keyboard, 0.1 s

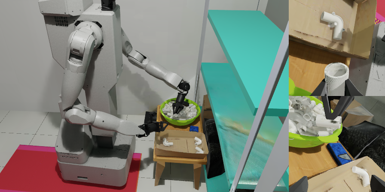R 136 1175 1373, 78 20 60, 61 -48 -63, 67. L 225 1171 1482, -33 75 -57, -85 -50 -16, 18. Base. Camera 1350, 0 56 83, 100 0 0

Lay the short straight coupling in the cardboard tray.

R> d2 r2 w1 l1 z2 L> a3 s6 k1 q1 j1 x18
